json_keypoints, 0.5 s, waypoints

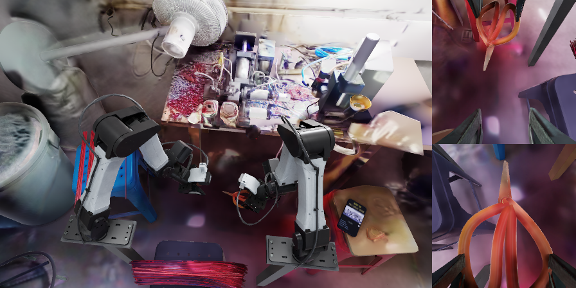R 218 -158 -144, 6 52 -85, 95 -30 -11, 71. L 220 18 -87, -5 -70 -72, -100 6 1, 42. Camera -192 -46 838, 55 3 -83, 10 -99 3
{"right": {"points": [210.2, -220.2, -41.4, 174.7, -144.0, -138.4, 261.1, -171.5, -148.7]}, "left": {"points": [225.8, 101.0, -1.1, 189.0, 19.4, -86.8, 251.0, 15.6, -87.4]}}

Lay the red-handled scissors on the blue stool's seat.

{"right": {"points": [210.9, -189.6, -34.4, 186.7, -109.4, -124.0, 237.2, -111.6, -125.4]}, "left": {"points": [225.5, 100.2, -0.3, 188.8, 19.3, -86.7, 251.1, 15.7, -87.3]}}
